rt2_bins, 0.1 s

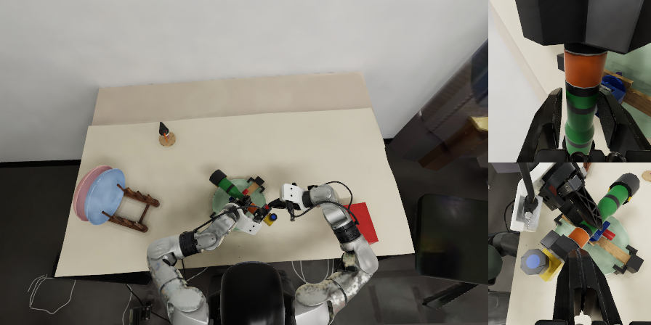R 289 -81 161, 5 83 -56, 100 -7 -2, 0. L 319 -1 106, 61 -38 -69, -50 49 -71, 30. Camera 29 24 1023, 43 -3 -90, -3 -100 1

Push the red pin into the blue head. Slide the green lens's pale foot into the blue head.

0 129 128 123 132 127 130 255 128 128 128 128 128 128 255
